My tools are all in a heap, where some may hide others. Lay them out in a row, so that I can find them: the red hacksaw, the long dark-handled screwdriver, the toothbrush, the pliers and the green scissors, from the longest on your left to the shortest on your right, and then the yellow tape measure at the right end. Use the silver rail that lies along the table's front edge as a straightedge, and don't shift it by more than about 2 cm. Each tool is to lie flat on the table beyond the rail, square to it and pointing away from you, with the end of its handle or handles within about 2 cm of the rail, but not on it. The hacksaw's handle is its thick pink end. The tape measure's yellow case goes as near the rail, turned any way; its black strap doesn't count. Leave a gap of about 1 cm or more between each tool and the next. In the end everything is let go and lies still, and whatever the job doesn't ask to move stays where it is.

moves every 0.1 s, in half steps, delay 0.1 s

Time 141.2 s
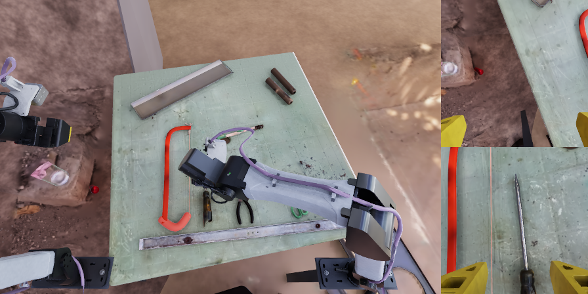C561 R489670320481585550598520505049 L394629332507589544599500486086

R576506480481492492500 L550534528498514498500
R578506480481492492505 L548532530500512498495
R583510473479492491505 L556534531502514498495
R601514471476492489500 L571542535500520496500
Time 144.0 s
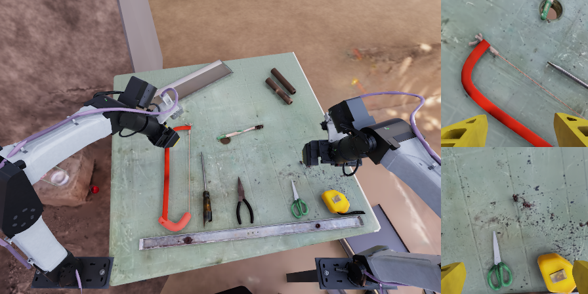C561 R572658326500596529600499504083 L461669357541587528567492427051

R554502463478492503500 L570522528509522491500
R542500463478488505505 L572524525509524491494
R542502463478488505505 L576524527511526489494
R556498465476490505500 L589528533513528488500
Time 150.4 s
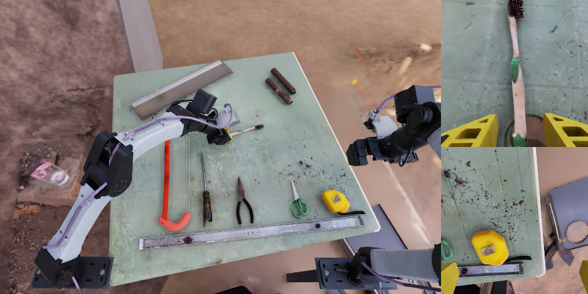C561 R601654323504599514600495508093 L509695373565574519530499404036

R499508494 L505520507499494504500
R499508494 L501514506498494502500
R499506494 L495512505498492502500
R499506494 L492510503497492504500
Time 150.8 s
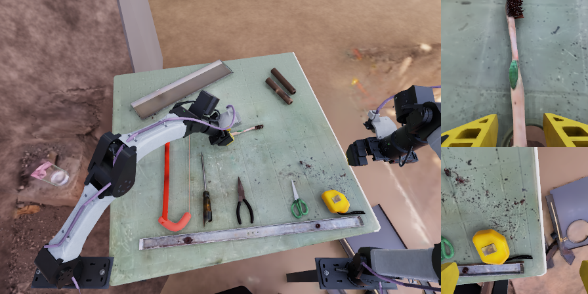C561 R601654322503599514600496508093 L511696373565574519529499404036

R499506494 L492512503497494504500
R499506494 L490512501497494504500
R499506494 L490512501497494504500
R500506496 L490514501497494504500
R500504496 L490514501497494504500
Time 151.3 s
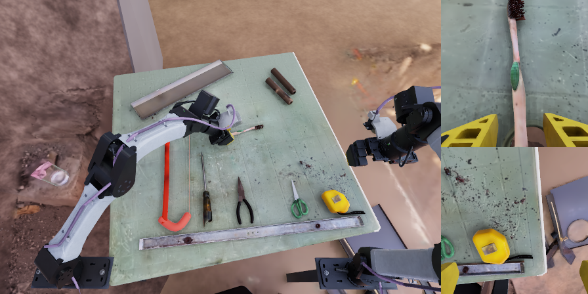C561 R601654322503599513600496508093 L511696374565574519530499405036

L490514501497494504500
L490514501497494504500
L490514501497494504500
L492512501497494504500
L492512499497496504500
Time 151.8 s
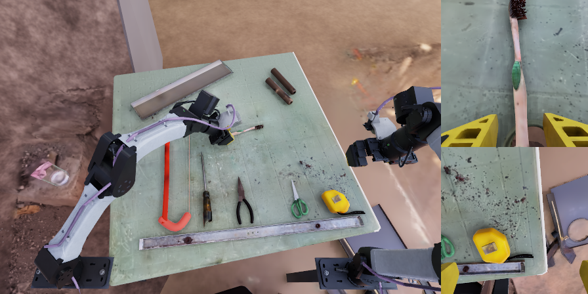C561 R601655322503599513600496508093 L511696374564574520531499405036

L494512499
L494510497
L494510497
L496510497
L496510497
L496510497
L496510497
L496510497
L496508497
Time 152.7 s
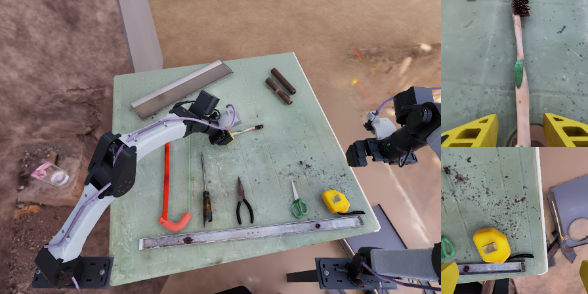C561 R601655322503599512600496508093 L510697374564574521532499405036

L496508499
L496508499
L496508499
L498510498
L498512496
L498512496
L498508498
L498508498
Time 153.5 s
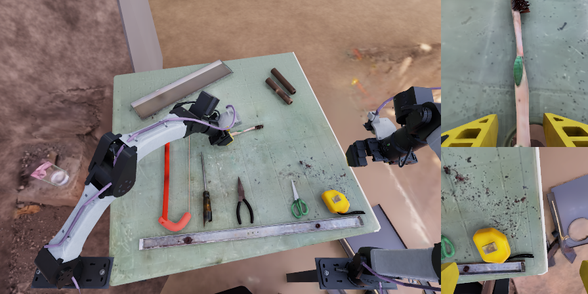C561 R601655322503599512600496508093 L510698374563575520532499405036

L498508498
L498508498
L498508498
L498508498
L498508498
L498508498
L498508498
L498508498
L498508498
L498508498
L498508498
L498508498
L498506498
L496508499
L498506496
L498506496
L498506496
L498508496
L498506496
L498506496
L496506497
L496506497
L498506496498500502465
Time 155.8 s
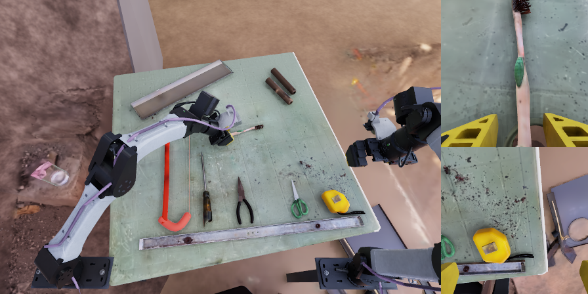C561 R601655322503599512600496508093 L510698374563574521532499405036

L498506496498500502465
L498506496498500502486
L495508495496500502491
L495508495498500502491
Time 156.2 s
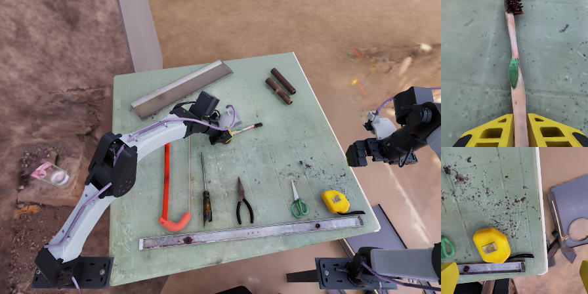C561 R601655322503599512600496508093 L510698374564574521532499405011

L495508495498500502491
L495498495
L495488495
L495470495
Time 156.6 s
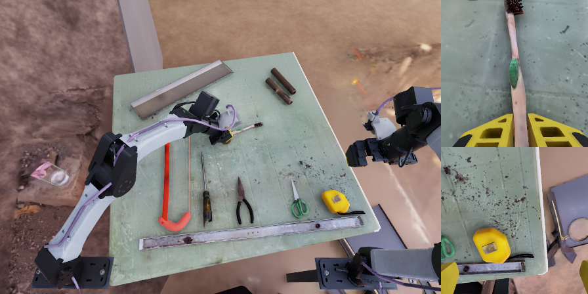C561 R601655322503599512600496508093 L511697375564574521533499405011

L495452493
L495436495
L498420496
L500422500
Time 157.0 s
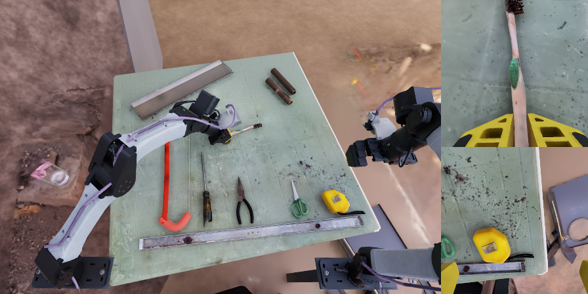C561 R601655322503599512600496508093 L509697373562576519533497406011

L504430503503502496491
L505436505505502495491
L509436507507502493491
L509444505507502493491
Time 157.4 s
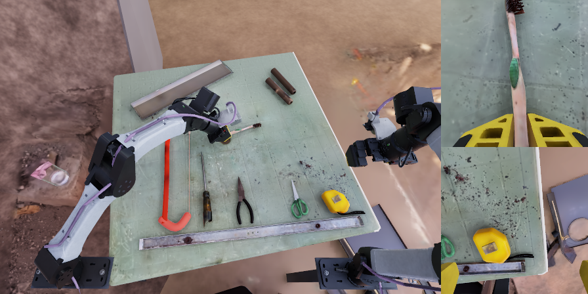C561 R601655322503599512600496508093 L509694373560578518533496406011

L509446505507502493491
L509446507509502493491
L509446507509502493491
L509446507509502493491
L509446507509502493491
L509446507509502493491
L507446507509502493491
L507448507507502493491
L507450507507502493491
L509450507507502493491
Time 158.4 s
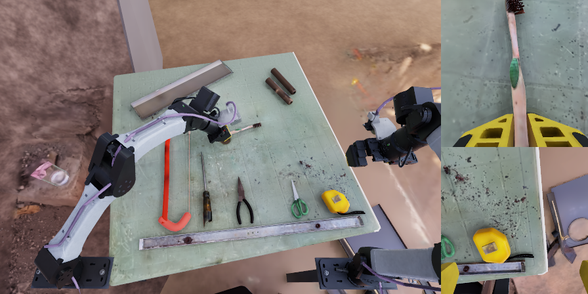C561 R601655322503599512600496508093 L509694373560578518533496406011

L507454505507502493491
L506458503505502493491
L504460503505502495491
L506460503505502495491
L506460503505502495491
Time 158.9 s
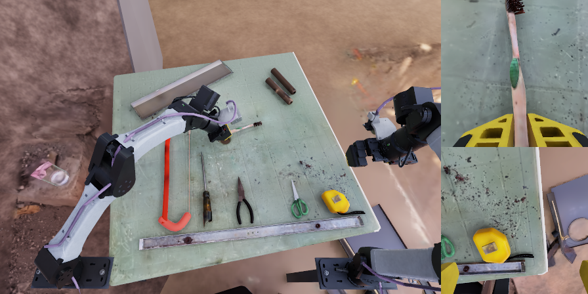C561 R601655322503599512600496508093 L509693373561577518533496406011

L506460503505502493491
L504464503505502495491
L504464503505502495491
L504464501505502495491
L504464501505502495491
L503464492505496495491
L502464482505490495491
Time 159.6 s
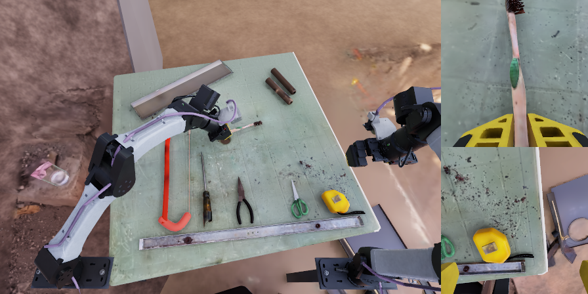C561 R601655322503599512600496508094 L509692373561577519533497406010

L501464464505478495491
L508458453507470493491
L511454442509458493491
L513450440509450491491
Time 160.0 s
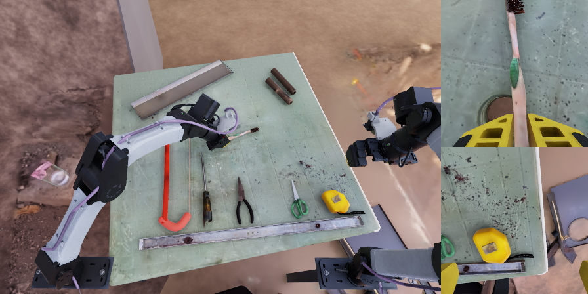C561 R601655322503599512600496508094 L507694364556580522541496409010

L510452468511458491491
L504456471509454489491
L499464464509448491491
L489474475505454493491
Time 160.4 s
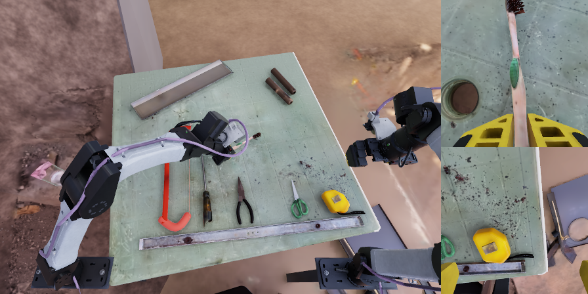C561 R601655322503599512600496508094 L508691353551580533556498418010

L493470463505452493491
L498466454507450491491
L492470465505458493491
L491470457505454493491
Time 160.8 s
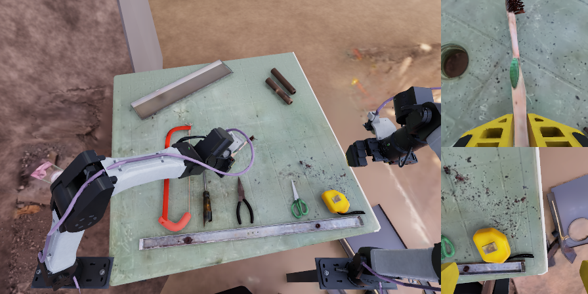C561 R601655322503599512600496508094 L506690344542580542572499430010

L488472451505448493491
L480480466503454496491
L478482454504452498491
L475484445502446498491
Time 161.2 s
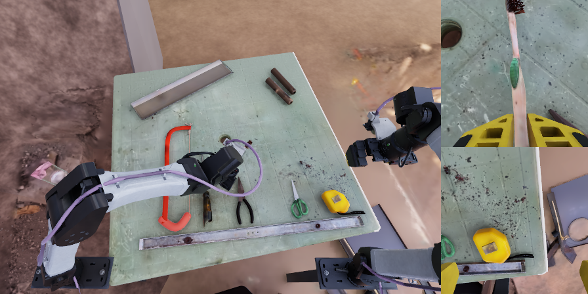C561 R601655322503599512600496508094 L507688335535579550583498444010

L471486459502454500491
L469486449502452502491
L469484443502446500491
L471482459502454500491
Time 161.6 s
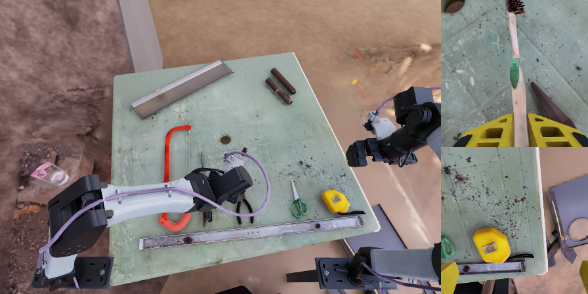C561 R601655322503599512600496508094 L506688325525580555592498461010

L476478453504450500491
L473482445504446500491
L471490461504454503491
L466508456503454508491
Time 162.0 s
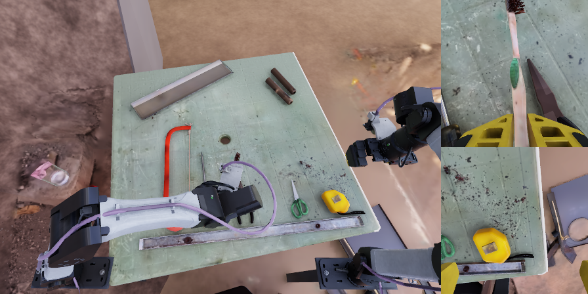C561 R601655322503599512600496508094 L506683315517579559598494480010

L460524455501454512491
L460526469502462514491
L461536477504468514491
L464542484504476514491
